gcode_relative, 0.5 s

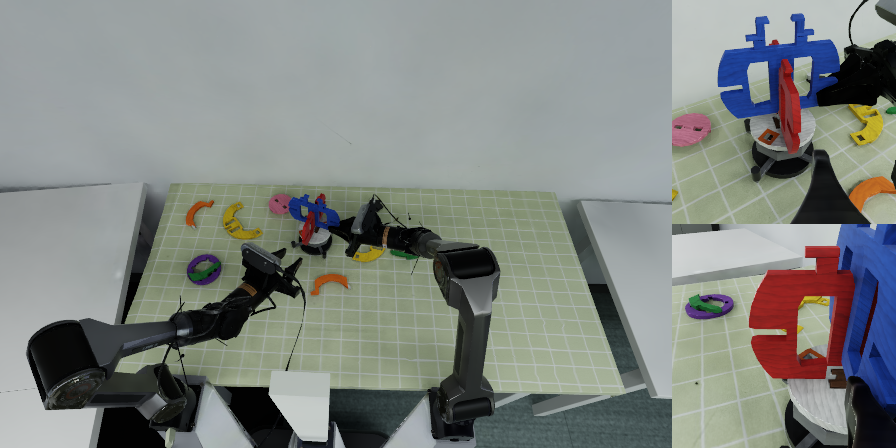R 419 -28 108, 32 91 -26, 94 -33 -1, 8. L 285 70 175, 81 -48 -33, -52 -86 -1, 39. Camera -128 -32 944, 55 0 -83, 3 -100 2

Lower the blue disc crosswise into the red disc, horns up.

T1 G91 G1 X0.6 Y0.1 Z-4.4 A0.0 B0.0 C0.0 S0.0
T2 G91 G1 X0.0 Y0.0 Z0.0 A0.0 B0.0 C0.0 S38.4
